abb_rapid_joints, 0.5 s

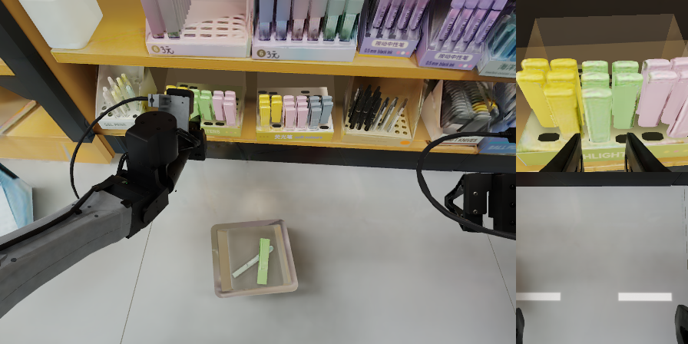R joints -13 76 97 -83 -7 -12, 275 -317 309, 49 2 -87, 2 -100 -1, 98. L joints -21 94 57 18 -17 -5, 480 149 208, 95 -4 -31, -5 -100 -1, 29. Camera 74 -18 678, 53 4 -85, 7 -100 0
T_ROB_R: MoveAbsJ [-12.9,76.2,97.4,-82.9,-7.1,-12.3], vmax, fine, tool0;
T_ROB_R: g_MoveTo 98.1;
T_ROB_L: MoveAbsJ [-20.5,94.2,57.2,18.4,-17.1,-5.5], vmax, fine, tool0;
T_ROB_L: g_MoveTo 28.8;

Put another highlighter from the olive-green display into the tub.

T_ROB_R: g_MoveTo 98.2;
T_ROB_L: MoveAbsJ [-18.9,99.3,62.9,17.8,-15.7,-4.9], vmax, fine, tool0;
T_ROB_L: g_MoveTo 28.0;
